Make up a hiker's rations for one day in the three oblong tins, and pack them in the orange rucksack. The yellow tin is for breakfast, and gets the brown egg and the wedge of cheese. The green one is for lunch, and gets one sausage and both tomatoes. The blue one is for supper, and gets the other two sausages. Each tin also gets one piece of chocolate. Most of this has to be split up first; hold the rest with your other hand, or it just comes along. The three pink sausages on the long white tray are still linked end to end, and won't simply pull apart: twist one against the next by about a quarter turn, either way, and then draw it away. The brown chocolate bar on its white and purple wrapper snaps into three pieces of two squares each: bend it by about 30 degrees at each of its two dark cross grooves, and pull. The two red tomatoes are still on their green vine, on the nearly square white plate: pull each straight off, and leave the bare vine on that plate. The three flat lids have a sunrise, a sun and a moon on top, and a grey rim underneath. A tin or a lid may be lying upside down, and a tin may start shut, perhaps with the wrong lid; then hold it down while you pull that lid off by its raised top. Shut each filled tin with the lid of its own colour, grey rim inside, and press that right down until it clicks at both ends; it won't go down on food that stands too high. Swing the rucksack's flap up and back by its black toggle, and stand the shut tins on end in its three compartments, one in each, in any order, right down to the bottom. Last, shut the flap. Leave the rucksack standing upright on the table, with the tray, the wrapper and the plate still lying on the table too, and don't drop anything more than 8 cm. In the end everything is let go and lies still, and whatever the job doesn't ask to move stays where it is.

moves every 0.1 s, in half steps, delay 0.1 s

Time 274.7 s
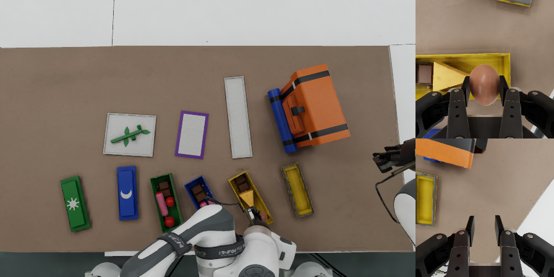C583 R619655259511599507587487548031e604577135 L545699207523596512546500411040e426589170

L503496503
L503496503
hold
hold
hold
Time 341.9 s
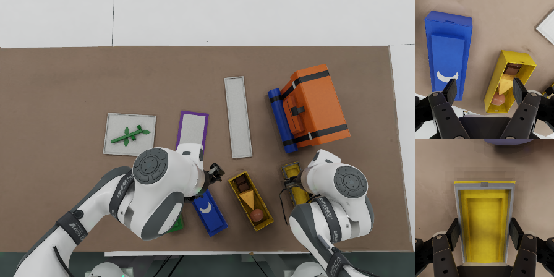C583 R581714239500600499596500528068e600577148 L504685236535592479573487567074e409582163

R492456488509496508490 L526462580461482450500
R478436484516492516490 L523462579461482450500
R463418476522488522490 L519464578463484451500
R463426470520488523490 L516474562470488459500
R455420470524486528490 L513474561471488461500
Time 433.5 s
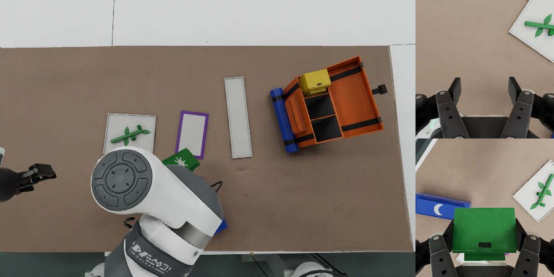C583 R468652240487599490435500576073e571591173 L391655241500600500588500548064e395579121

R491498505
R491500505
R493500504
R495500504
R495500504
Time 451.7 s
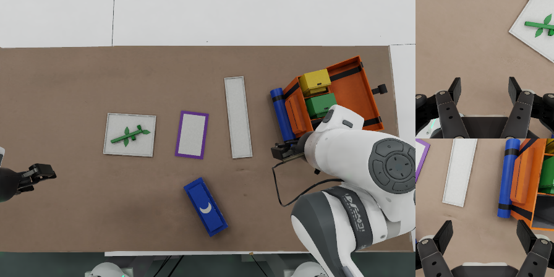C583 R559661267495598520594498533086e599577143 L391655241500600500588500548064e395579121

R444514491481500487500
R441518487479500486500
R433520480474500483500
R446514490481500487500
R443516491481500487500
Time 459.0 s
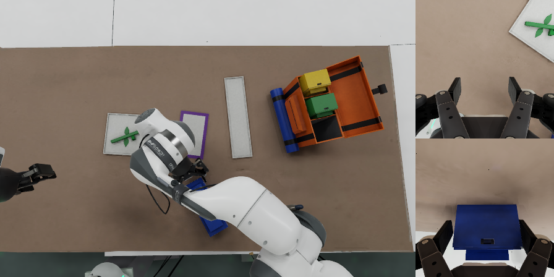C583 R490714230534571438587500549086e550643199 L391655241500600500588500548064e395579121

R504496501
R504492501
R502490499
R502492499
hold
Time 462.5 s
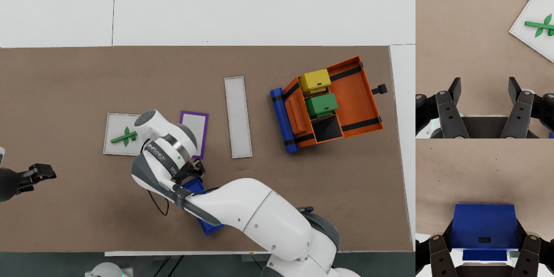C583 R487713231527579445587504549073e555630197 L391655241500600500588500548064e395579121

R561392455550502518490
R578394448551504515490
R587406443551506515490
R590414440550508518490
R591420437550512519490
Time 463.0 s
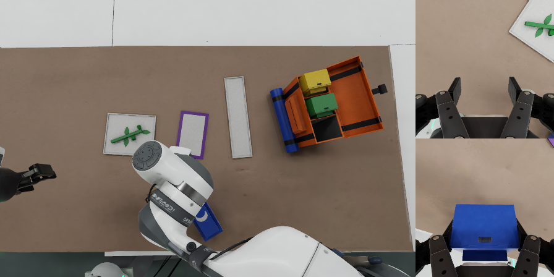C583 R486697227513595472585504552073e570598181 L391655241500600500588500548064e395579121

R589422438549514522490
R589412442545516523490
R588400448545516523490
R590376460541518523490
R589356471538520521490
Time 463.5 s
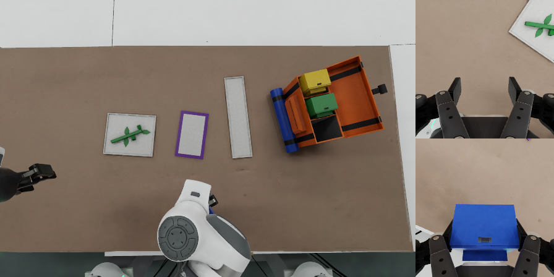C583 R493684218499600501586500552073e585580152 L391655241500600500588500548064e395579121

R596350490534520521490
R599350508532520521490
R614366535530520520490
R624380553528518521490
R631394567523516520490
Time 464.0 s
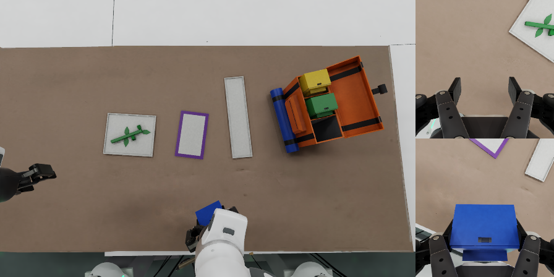C583 R506660219492597523589497545073e599578127 L391655241500600500588500548064e395579121

R633400575523514520490
R632402577523514518490
R630402578523512518490
R628400578524512515490
R629400580523510514490
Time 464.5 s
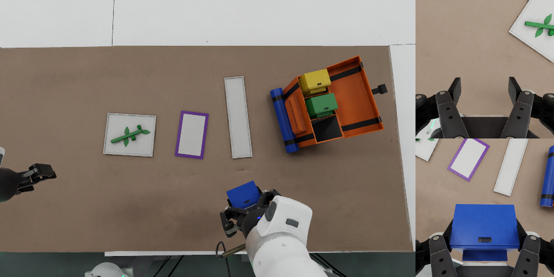C583 R526644235486592536592499539073e605580116 L391655241500600500588500548064e395579121

R619410571523510512490
R608418560520510510490
R597424553518508511490
R574436535513506508490
R576440539513506508490
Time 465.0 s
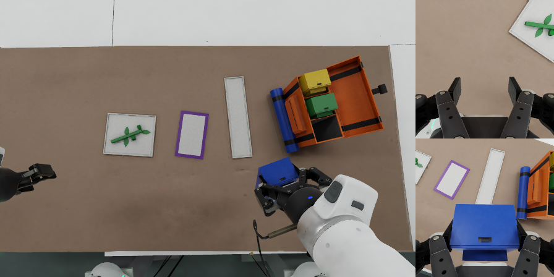C583 R542634249484588546594499535073e608580114 L391655241500600500588500548064e395579121

R579442544515508508490
R589442555515508508490
R577448543513508508490
R578452546513508508490
R578456553513508508490
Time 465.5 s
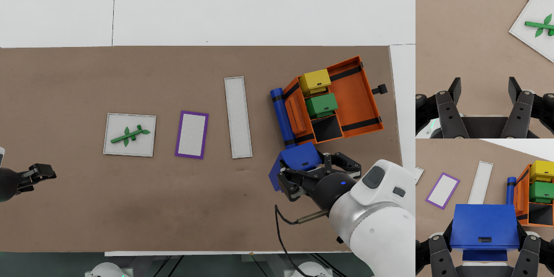C583 R552628257483584551595499532073e608580114 L391655241500600500588500548064e395579121

R585458563515508508490
R574464554513506506490
R578468559512508505490
R581468562514508504490
R590464570516508503490
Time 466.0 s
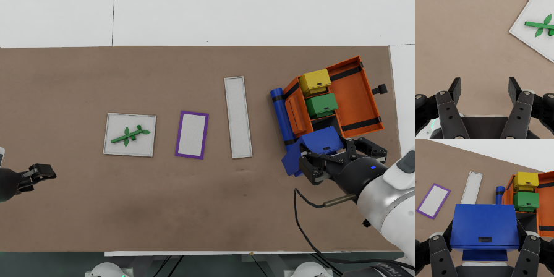C583 R563626266483580557595499530073e609580116 L391655241500600500588500548064e395579121

R577466555511506503490
R579472550514506498490
R575474545515508495490
R577476543517508494490
R574480535515508495490
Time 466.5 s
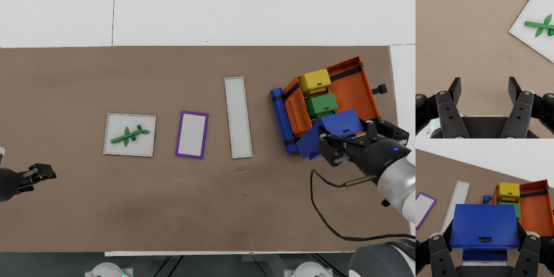C583 R573625275487577563596494528073e608579120 L391655241500600500588500548064e395579121

R565482525513506496490
R559484519511506496490
R554484512511504496490
R553484508512504498490
R551484507512504498490
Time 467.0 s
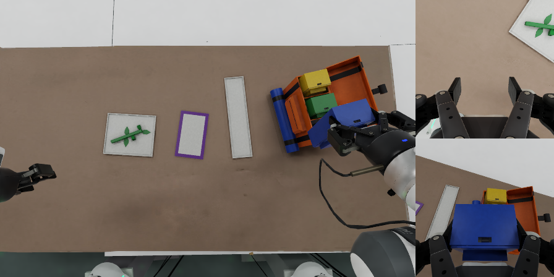C583 R579625280492574567596487526073e607578122 L391655241500600500588500548064e395579121

R552486504510506499490
R550486505510506497490
R550486505510506497490
R544484505510506499490
R538484500509506501490
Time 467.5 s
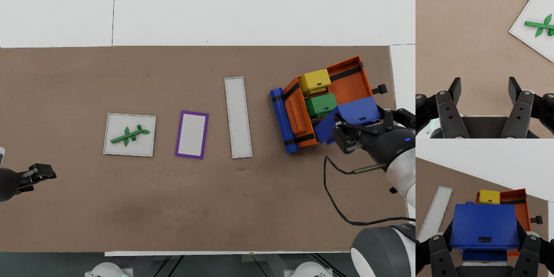C583 R583625282494572569595483525073e606578122 L391655241500600500588500548064e395579121

R533482498508506504490
R530482497506504504490
R530480497506504504490
R530480497506504504490
R528482495505504503490
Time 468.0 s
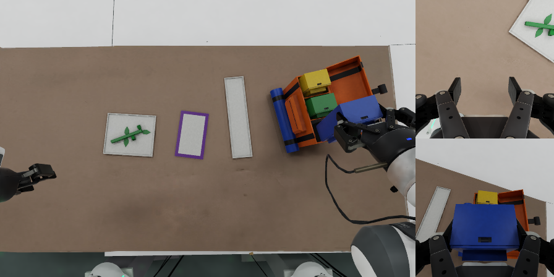C583 R585625283495571571595482525073e606578122 L391655241500600500588500548064e395579121

R520486491
R509488489
R502492487
R498496488
R499502490
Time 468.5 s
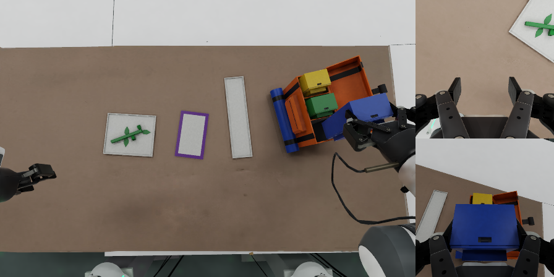C583 R588623283496569572596483523073e607578121 L391655241500600500588500548064e395579121

R498504494
R497504499
hold
hold
hold
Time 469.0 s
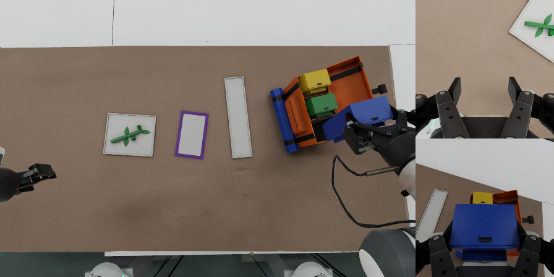C583 R588623282495569572596483523073e607579120 L391655241500600500588500548064e395579121

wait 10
R499498504503500501490
R499500504505500503490
R500500506507498502490
R500500506511498503490
R502504506512498505490
R501510504514496504490
R503526501509496503490
R501536497507498502490
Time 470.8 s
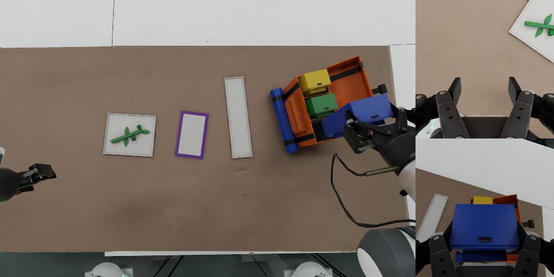C583 R588623283494565575596483523073e607579120 L391655241500600500588500548064e395579121

R501546497
R499550498
R502548499
R504542501
R505536503
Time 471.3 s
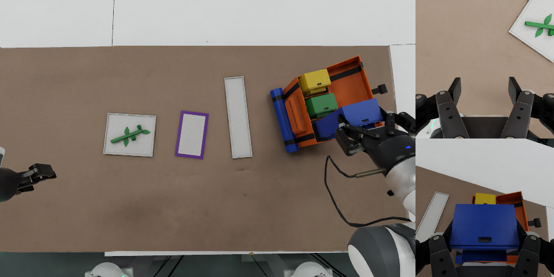C583 R587630282492565576596483524073e607579121 L391655241500600500588500548064e395579121

R508530504
R507524510
R505518515
R502514520
R502510525
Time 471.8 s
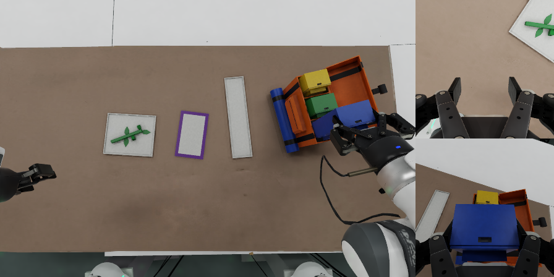C583 R586634283492565576595483525073e607578122 L391655241500600500588500548064e395579121

R499508521
R493504519
R490504516
R487504513
R494510513505504503490
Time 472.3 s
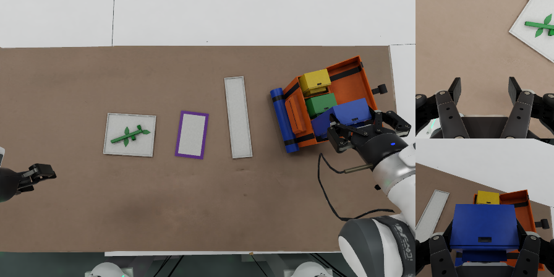C583 R585635285492565576595483525073e606578124 L391655241500600500588500548064e395579121

R500518513504504505490
R506528511503504510490
R511536509502504512490
R523548505499502517490
R528554503499502523490
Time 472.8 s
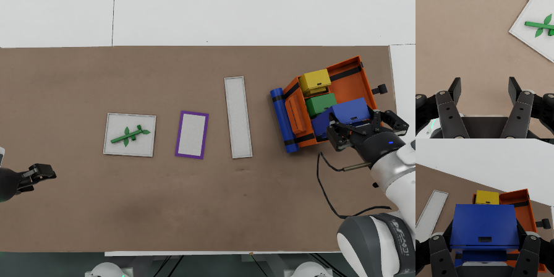C583 R586638286492565576596484524073e607578126 L391655241500600500588500548064e395579121

R532560500498500526490
R533564498498500526490
R522578495500500519490
R511588494502500512490
R503578495502502508490
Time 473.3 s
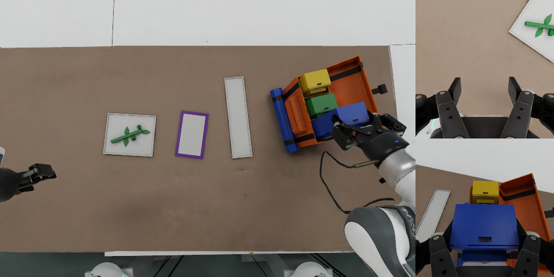C583 R593649286483565574597498524073e614578131 L391655241500600500588500548064e395579121

R499582496
R499576496
R501570497
R501560497
R501550497
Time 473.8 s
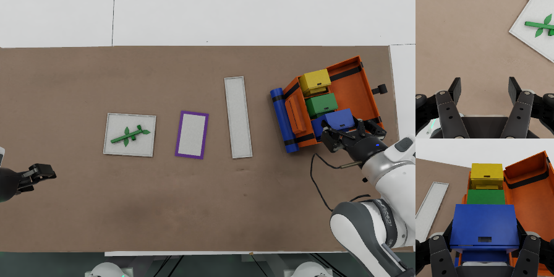C583 R593663285482565574597500524073e616578138 L391655241500600500588500548064e395579121

R501540497
R503534497
R503528497
R503524497
R503524497
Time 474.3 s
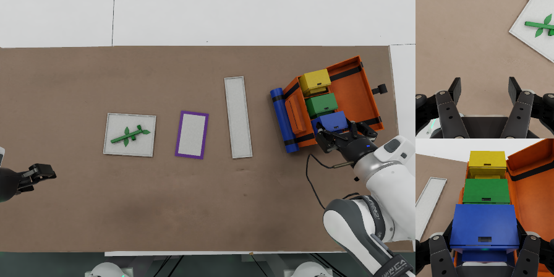C583 R592670286481565574597500524073e617578143 L391655241500600500588500548064e395579121

R503524497
R503524497
R503518497
R503512497
R503506497
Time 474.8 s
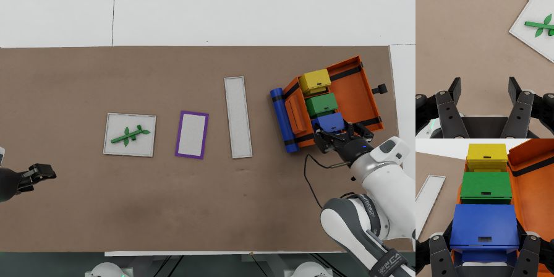C583 R593673285481565574597501524073e618578146 L391655241500600500588500548064e395579121

R503504497
R503502497
R501502497
R501504497
R501504497
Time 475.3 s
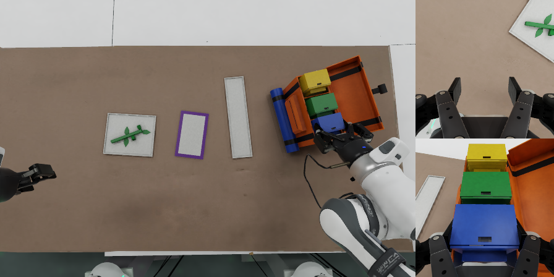C583 R593673285482564574597500524073e618578146 L391655241500600500588500548064e395579121

R501502497
hold
hold
hold
hold
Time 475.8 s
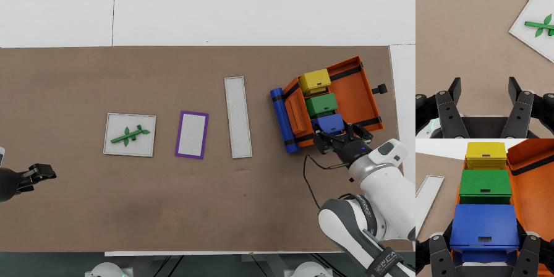C583 R593674285482564575597500523073e617578147 L391655241500600500588500548064e395579121

R500498500500500500514
R499498498500500500514
R499498498500498500514
R499498498500498500511
R499502498
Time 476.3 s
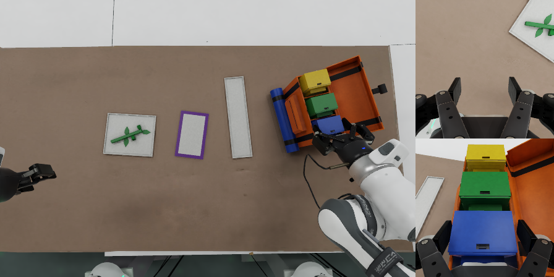C583 R593673285482563575597500523087e617578147 L391655241500600500588500548064e395579121

R499504496
R499504496
R499504496
R499504496
R499504496
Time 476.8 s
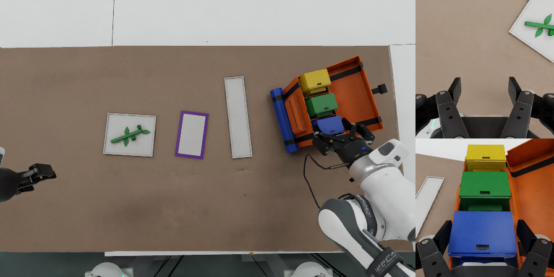C583 R593673285482563575597499523086e617578147 L391655241500600500588500548064e395579121

R499502496
R498500494
R498496494
R503484482
R505472469
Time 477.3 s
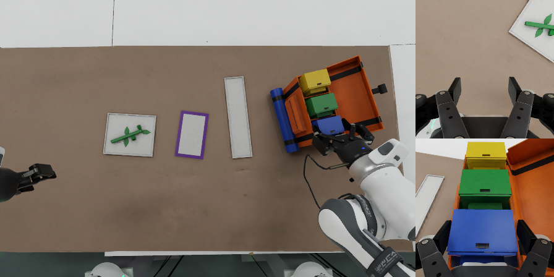C583 R593674285482564575597500524086e617578146 L391655241500600500588500548064e395579121

R514456453497506503500
R521446441493512504500
R530442444487522511500
R537444452482532514500
R543454471478540517500
